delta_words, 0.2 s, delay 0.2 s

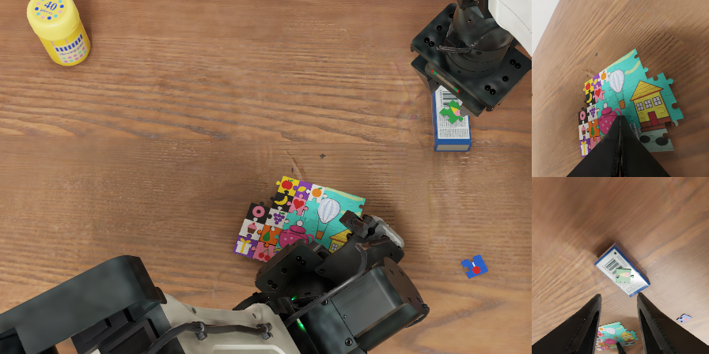R 160 779 430, -3 100 4, 72 5 -70, 38. L 5 835 276, 0 66 75, 68 55 -49, 0. Camera 850, -5 92 40, 100 5 0

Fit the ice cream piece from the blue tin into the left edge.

R right 3 down 10 away 4 tipnear 1 cw 1 tipright 1 open 1 L left 7 down 25 near 15 tipnear 6 cw 2 tipleft 2
